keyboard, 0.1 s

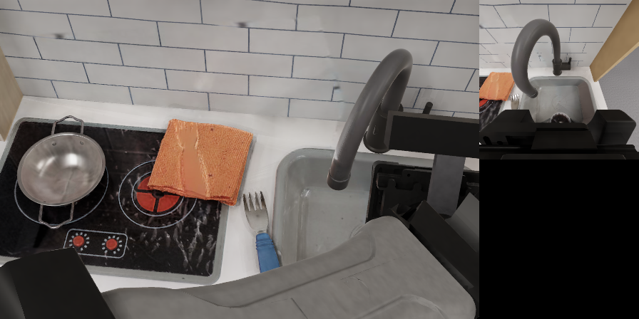R 155 516 244, 10 68 72, 99 -1 -13, 40. Camera 586, 0 83 56, 100 0 0

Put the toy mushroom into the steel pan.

> a8 r4 w1 x40
